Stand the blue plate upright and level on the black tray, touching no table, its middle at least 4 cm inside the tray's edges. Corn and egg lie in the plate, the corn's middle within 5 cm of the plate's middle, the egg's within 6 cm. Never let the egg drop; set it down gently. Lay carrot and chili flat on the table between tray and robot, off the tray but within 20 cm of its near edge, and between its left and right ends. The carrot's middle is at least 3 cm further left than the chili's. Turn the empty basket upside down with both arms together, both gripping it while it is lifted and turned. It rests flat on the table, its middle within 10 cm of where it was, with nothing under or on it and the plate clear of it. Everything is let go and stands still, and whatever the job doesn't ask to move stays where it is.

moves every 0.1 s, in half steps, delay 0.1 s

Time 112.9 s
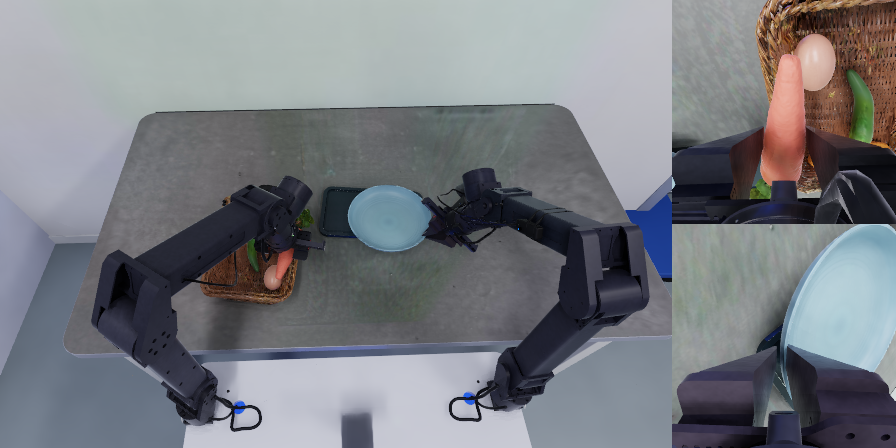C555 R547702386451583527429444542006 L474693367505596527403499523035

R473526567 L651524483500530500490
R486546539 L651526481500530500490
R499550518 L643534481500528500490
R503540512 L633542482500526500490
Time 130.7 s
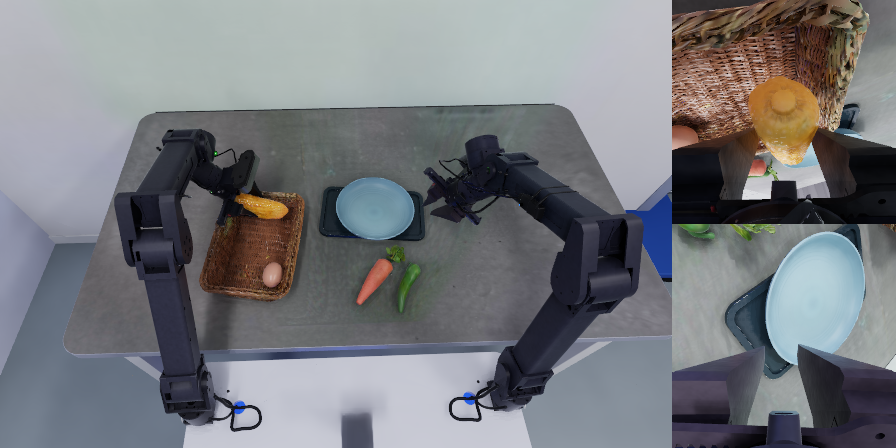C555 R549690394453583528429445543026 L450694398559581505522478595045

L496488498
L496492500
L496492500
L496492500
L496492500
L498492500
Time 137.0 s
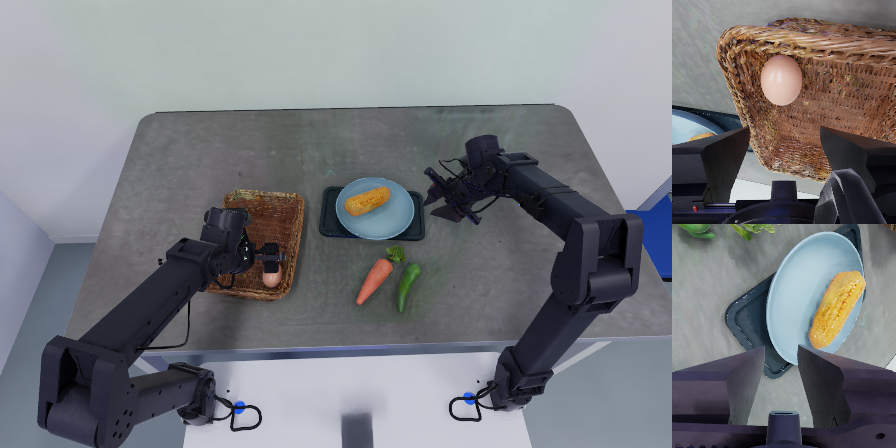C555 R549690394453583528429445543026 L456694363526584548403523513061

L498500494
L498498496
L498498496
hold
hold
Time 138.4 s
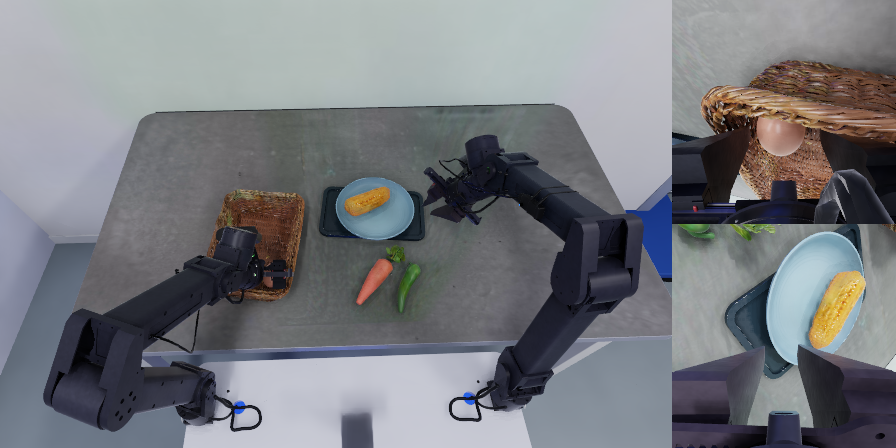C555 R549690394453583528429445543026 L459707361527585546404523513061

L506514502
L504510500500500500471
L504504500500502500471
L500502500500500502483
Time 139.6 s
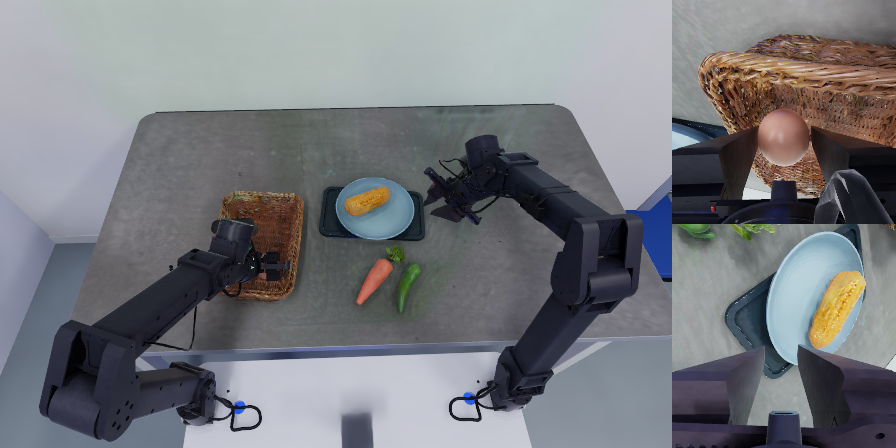C555 R549690394453583528429445543026 L457700363525584548403522512044

L490464498
L494476498
L496482498
L498488500
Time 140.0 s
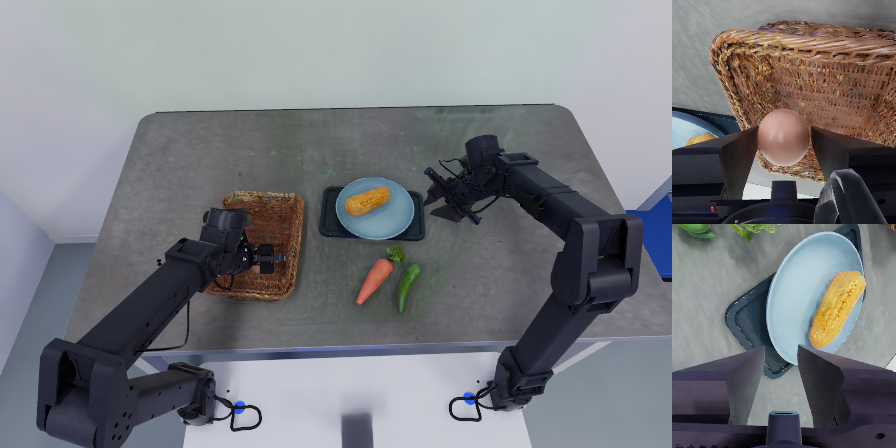C555 R549690394453583528429445543026 L455693362525585547403522512044

L500494502
L502494502
L502494504
L502494504
L502494504
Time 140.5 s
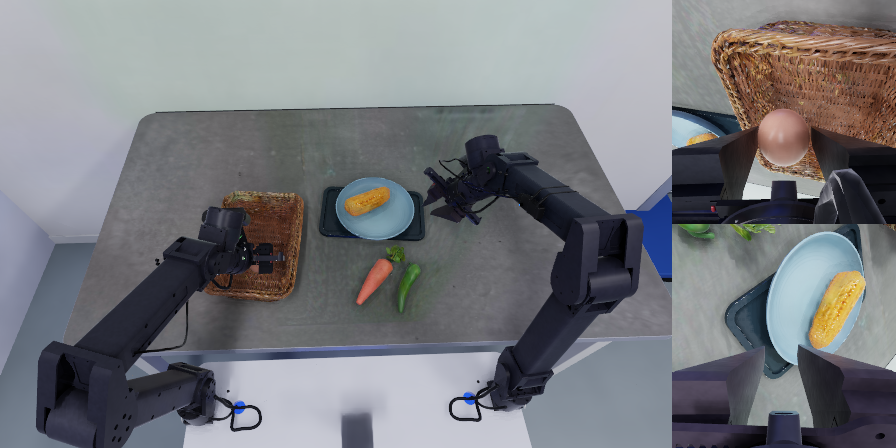C555 R549690394453583528429445543026 L455692362525585547403522512044

L500496502
hold
hold
hold
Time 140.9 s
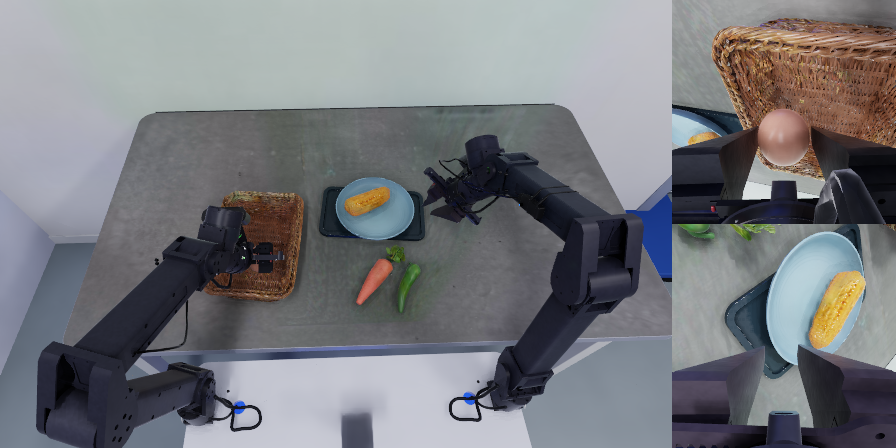C555 R549690394453583528429445543026 L455692362526584547403522513044

hold
R524500497 L523496515502496500490
R548500494 L545494528502492500490
R559502491 L580492550502484498490
R557504487 L599492565500476500490
R541502488 L615494574502472500490
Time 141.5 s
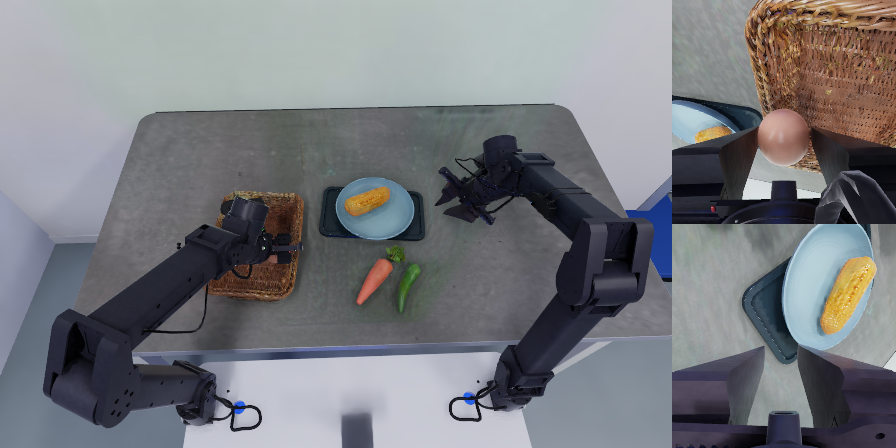C555 R558689393453583529429445544026 L467691369524584548403522510044

R531502489 L615500574502470500490
R516502491 L613510574500468500490
R512500493 L611514571500468500490
R504500494 L609520569500470502490
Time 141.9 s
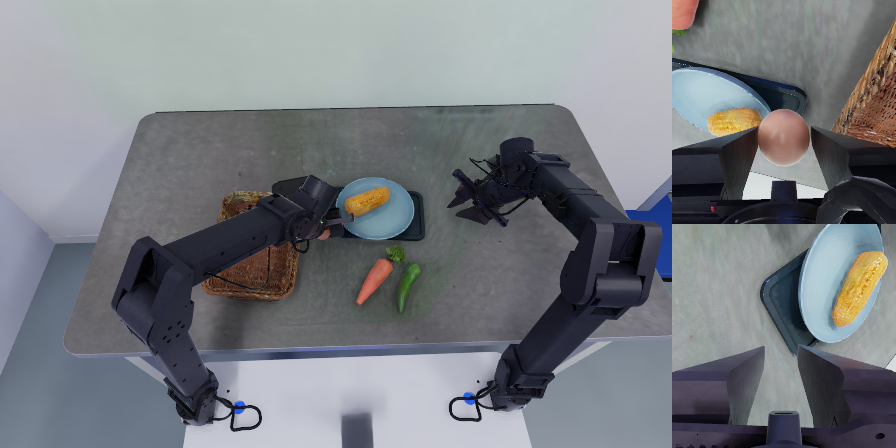C555 R564690392453583529429445544026 L491691384518584552403523495044

R500500496 L609522567500470504490
R498500496 L605526565498470504490
R498500496 L601528561498472506490
R498500496 L572546546498478506490
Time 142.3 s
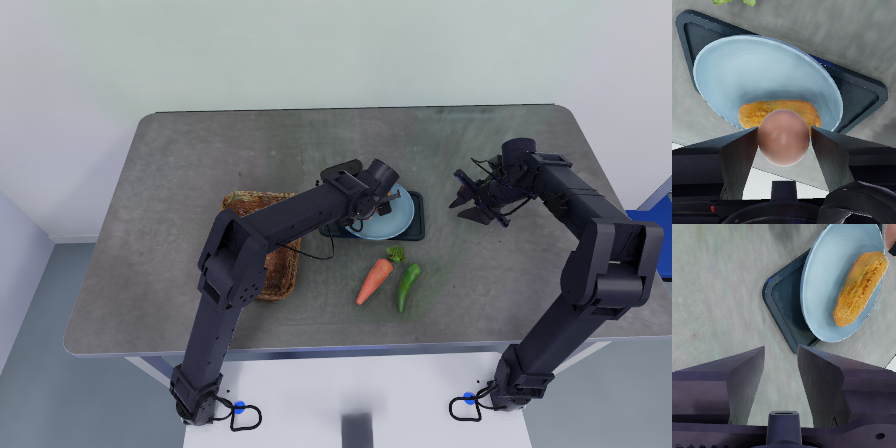C555 R564690392453583529429445544026 L516693398510583554405525480044

L545566526498482508490
L515574513498488508490
L498572502500492506490
L494556502500496504490
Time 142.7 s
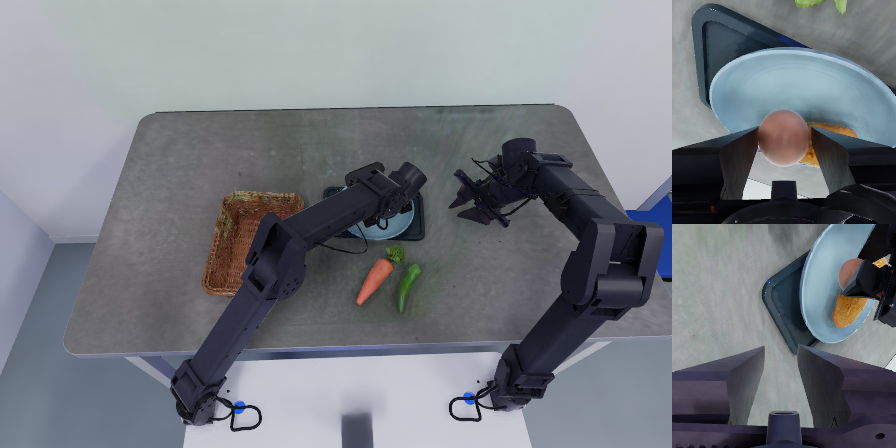C555 R564690392452583528429445543026 L525704403505584553407523472044

L496544504
L496532502
L492528500500496504490
L492522500500496506490
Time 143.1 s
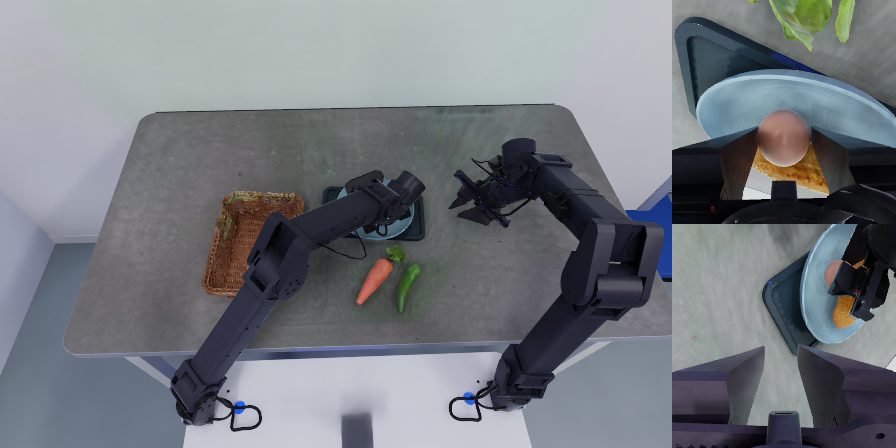C555 R564690392452583528429445543026 L525709404505584554407524472044

L492518500500496506490
L492516500500498506490
L490512500502498506490
L492512500502498506514
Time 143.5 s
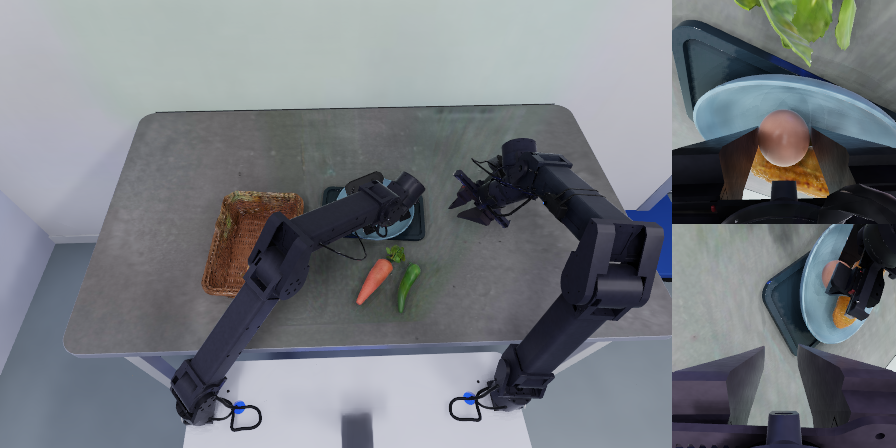C555 R564690392452583528429445543026 L525710404505584554407523472044

L492512500500496506514
L492510498500498504510
L496508496
L498504498
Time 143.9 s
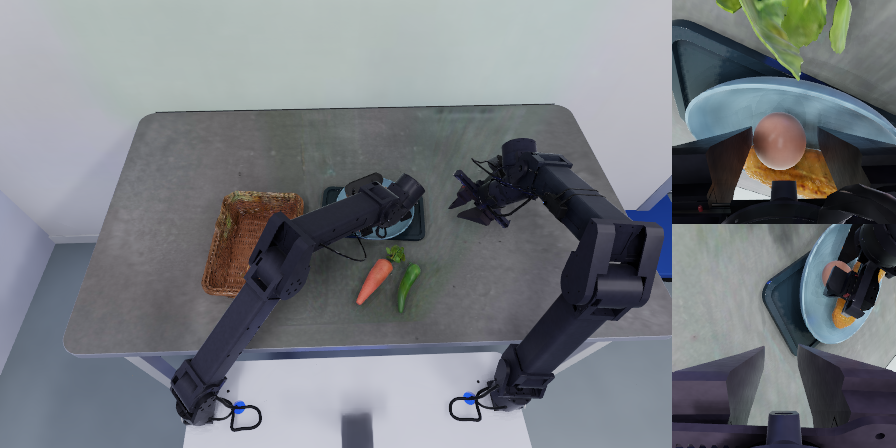C555 R564690392452583528429445543026 L524711404503584554407522471056

hold
hold
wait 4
L499476488
L497450476
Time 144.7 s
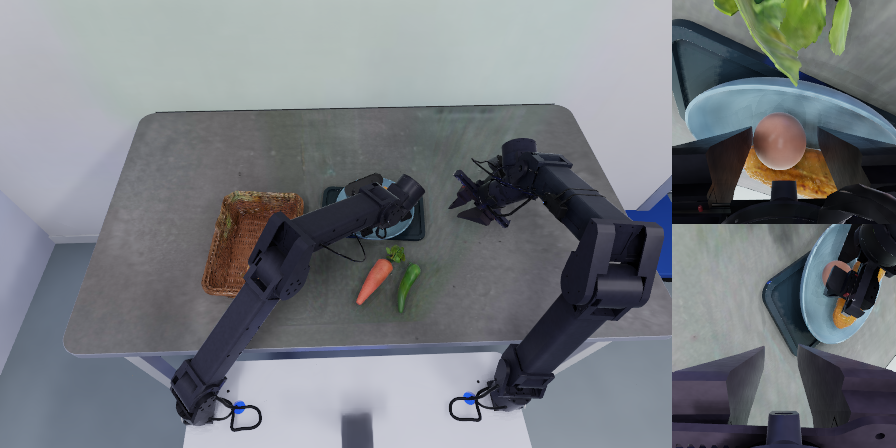C555 R564690392452583528429445543026 L524711403502584554407521471056

L490406461496496496500
L486376457496492490500
R474486499502496504500 L444380463485476475490
R448470494504494508500 L409396472476462461490
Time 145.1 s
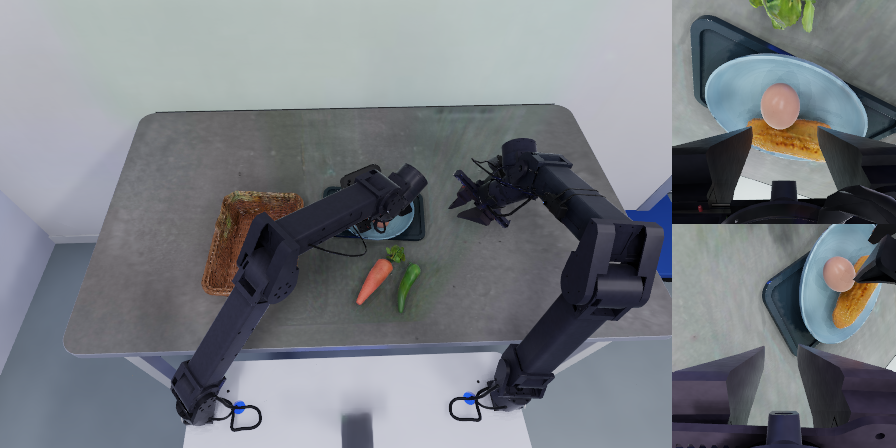C555 R564689392452583528429444543026 L521695396503586551409523467055

R402450489509490514509 L377420480464446452485
R376438488513490519509 L364432487460438448490
R357448485513488521508 L367452480453432446492
R353462485513488523500 L365464477449426443500
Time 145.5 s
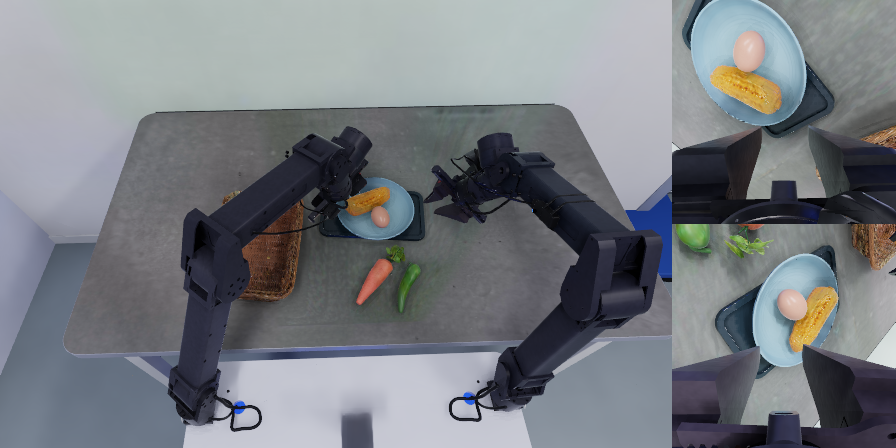C555 R545681389443577529430436533035 L496680393514593533436534431038

R350486487515488523500 L363482477445418443500
R348498489517490525500 L367490478443414445500
R350516491517490525500 L375498478441412445500
R354530495517490523500 L381504478440412447500
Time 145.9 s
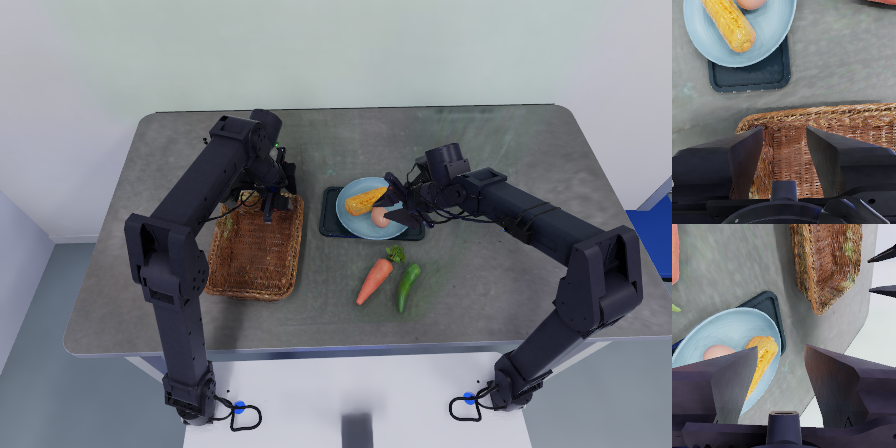C555 R516680384430565528438424520038 L468678389535593513493516402036

R364546497515492521500 L389512481438414447500
R372556498517492521500 L395518483439414445500
R398552501515494519500 L403530483435416443500
R420544502511496515500 L407536485435418443500
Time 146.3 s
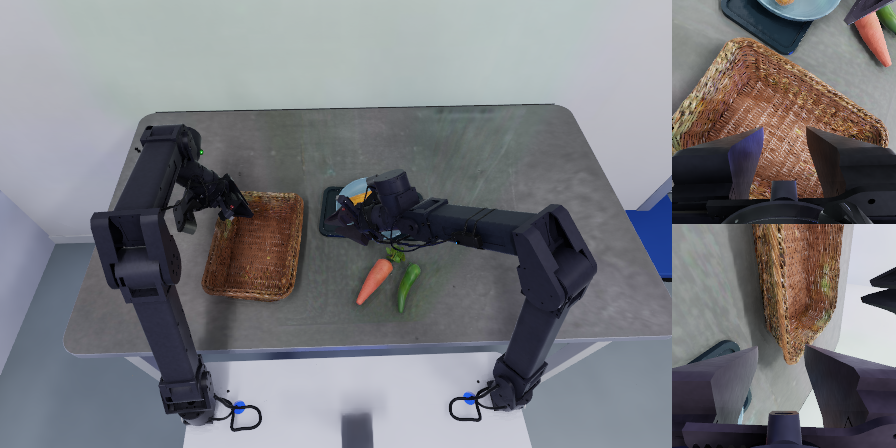C555 R490691381420555526446416509038 L444683386559580505547471417036

R446526507510500510500 L414542488435422441500
R462518504508500508500 L416542490437426441500
R474506507506502506500 L434534493446438449500
R482504507504502504500 L448524495456450458500
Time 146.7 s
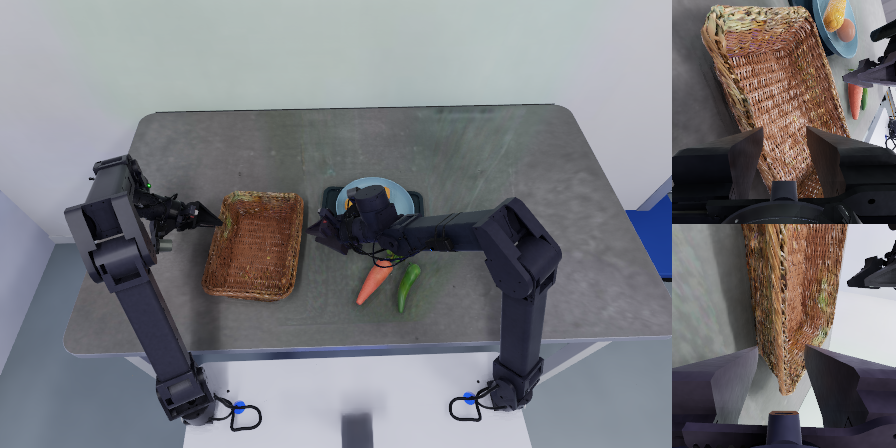C555 R481697381417549526450413504038 L426693383580559512559427466036

R488502505 L470510499469464470500
R494498506 L478504499477474477500
R496498506 L488496501485482483500
R496498506 L492496500489486487500
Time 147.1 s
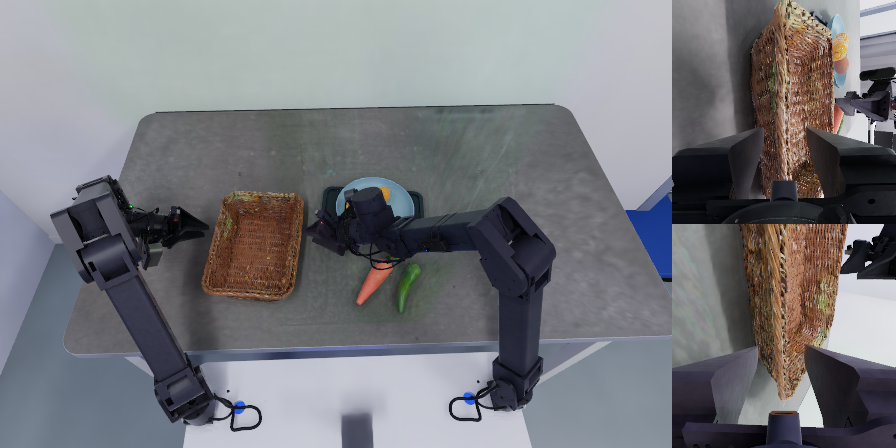C555 R480698381416548526451413504038 L419698383585548520550414492036

R496498506 L498492500492492492500
R496498506 L500492502494496494500
R496498504 L502490502496496494500
L502490500498496496500
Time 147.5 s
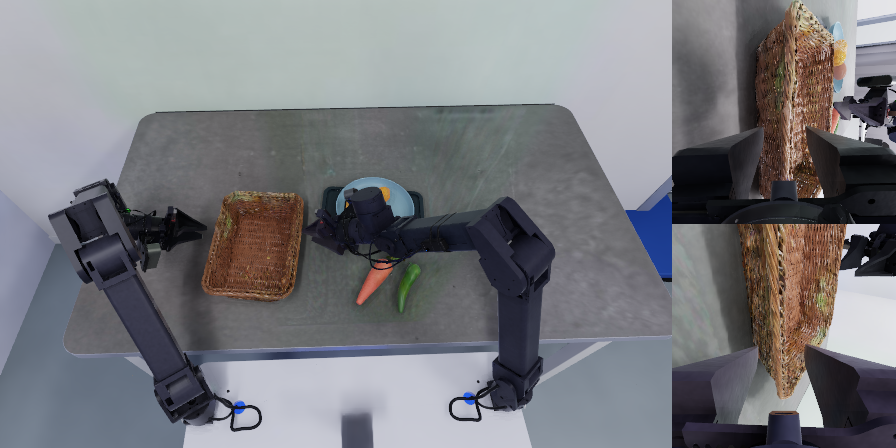C555 R479698381416548527451413503038 L418698383586546521548412497036

L502490500498496496500
L502488502
L502490502
L502492500
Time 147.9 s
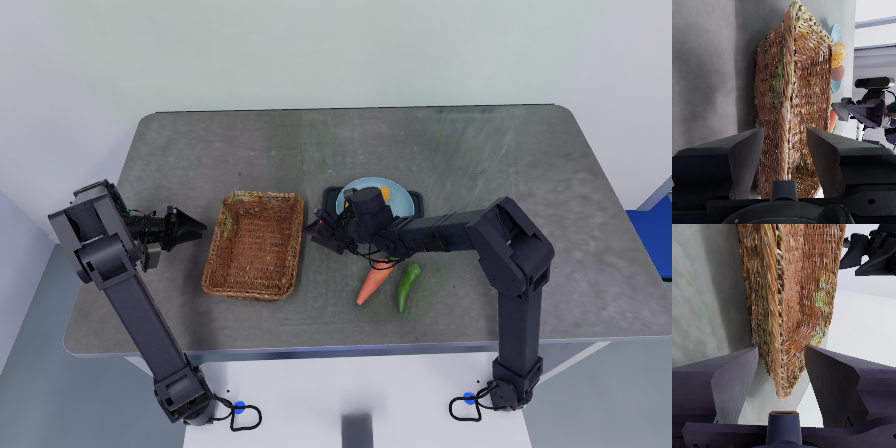C555 R479698381416548527451413503038 L419698383586545522547412498036

hold
hold
hold
hold
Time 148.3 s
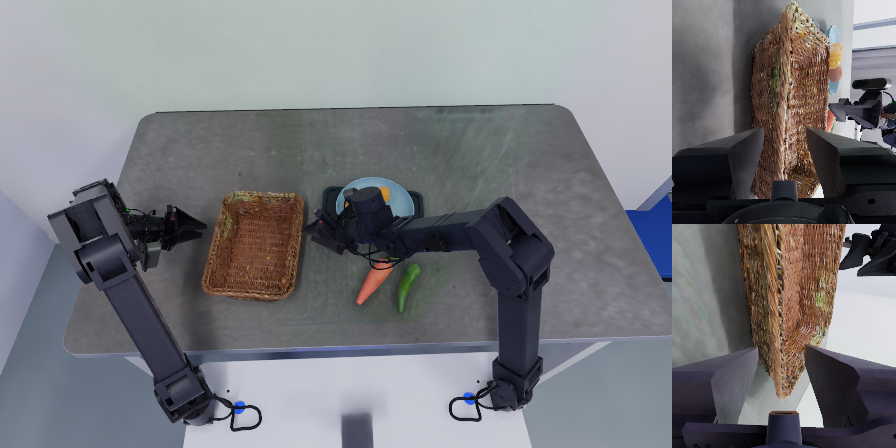C555 R479698381416548527451413503038 L419697383586545522547412498036

R482508505 L516510503
R463516510 L534520506
R462520508 L540524510
R468518508 L533520512
R478512509 L519514511
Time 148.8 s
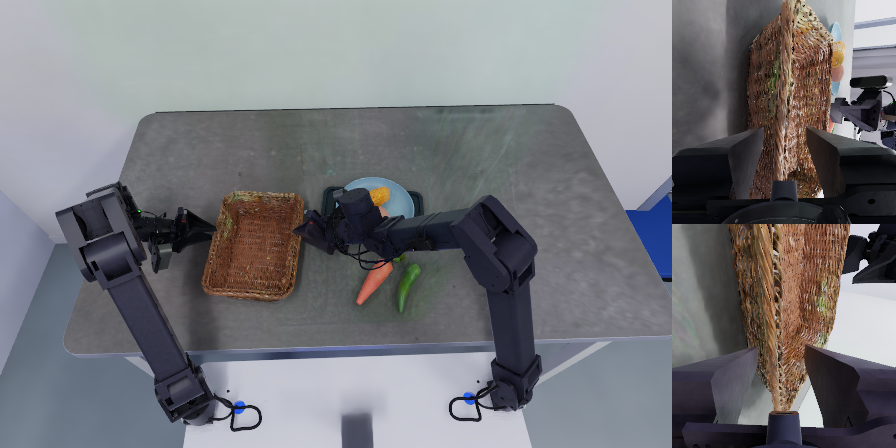C555 R473701383416548527451413503038 L424700383587545522546411499036

R486508505 L514510509
R494504504500500500495 L508506506502500500495
R498502502500500500495 L504504504502500500495
R500500500500500500492 L502502502502500500492
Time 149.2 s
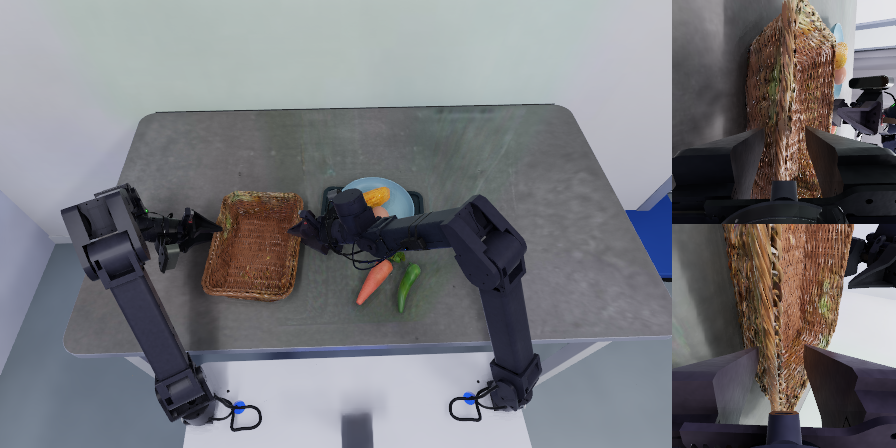C555 R470702384416548527451413503035 L427702384587545522546411499033

R500500500500500502492 L502502502502500500492
R500500500500498502492 L502502502502500500492
R500500500500498502492 L502502502502500500492
R500500498500498500492 L502500502500502500492
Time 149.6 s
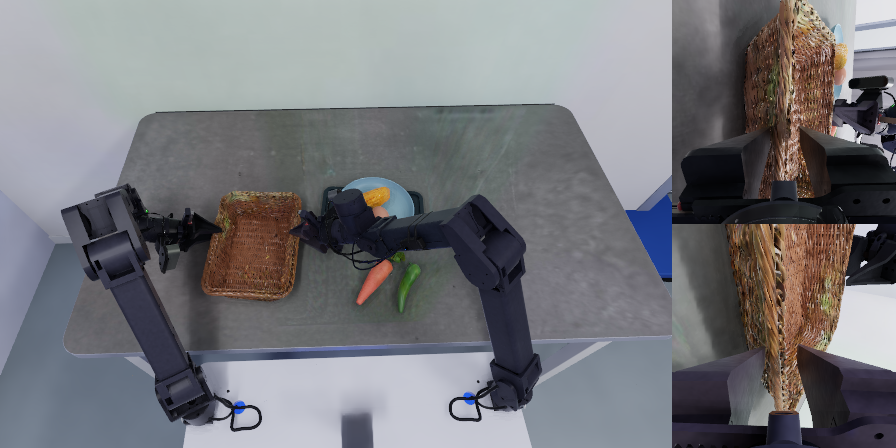C555 R471703385417548528451413504024 L427702384587545523546411499022

R498498496500498500492 L502498500500502500492
R496496496502498502492 L504498498498500500492
R496496496502498502493 L504500498498500498493
R494492498502498502494 L504498500500500498495
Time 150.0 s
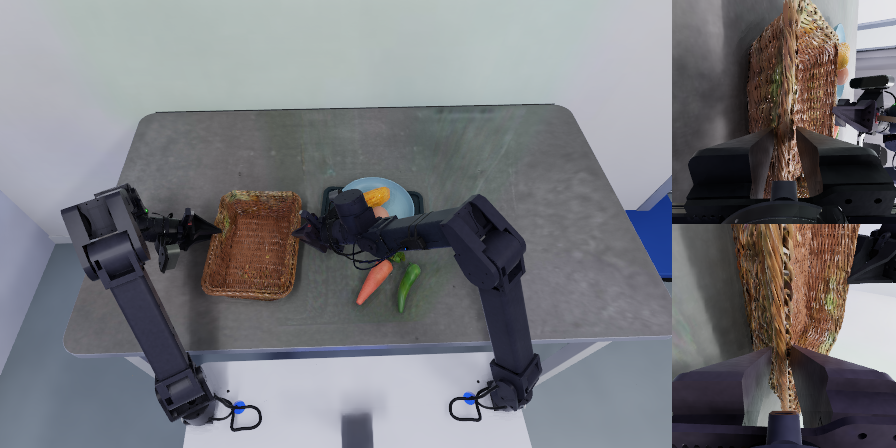C555 R471704384417549528451413504014 L426702384586546522547412498017

R494492498502498502495 L504496500500500498495
R494494498502498502495 L504496500500500498506
R496494498502498502506 L504496500
R496494498 L504498500
